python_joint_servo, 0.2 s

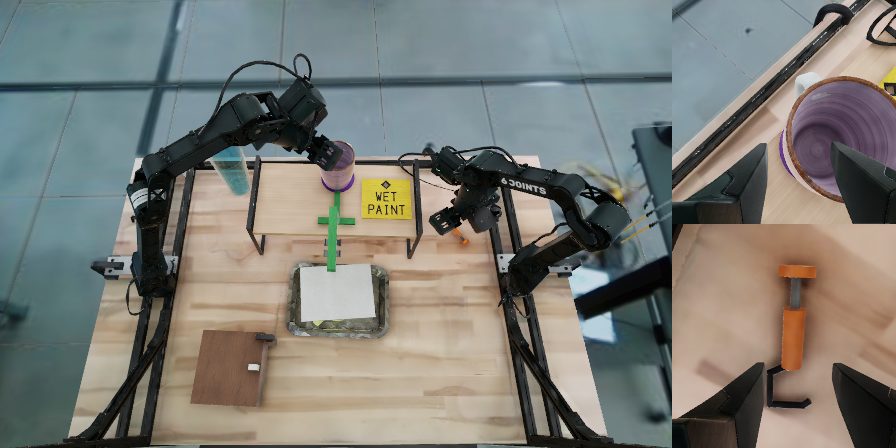R joints -48 85 49 -58 1 -170, 166 -320 54, -5 -4 -100, -52 85 -1, 36. L joints 27 115 125 -67 -10 -16, 250 39 280, 41 -42 -81, -69 -72 3, 34. Camera -300 -7 1038, 42 1 -91, 0 -100 -1
right.servo_j([-0.834, 1.481, 0.849, -1.011, 0.012, -2.974])
right.gripper.move(0.036)
left.servo_j([0.465, 2.004, 2.185, -1.162, -0.169, -0.280])
left.gripper.move(0.034)

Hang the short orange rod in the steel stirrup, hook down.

right.servo_j([-0.847, 1.505, 0.803, -0.945, 0.005, -2.951])
left.gripper.move(0.035)
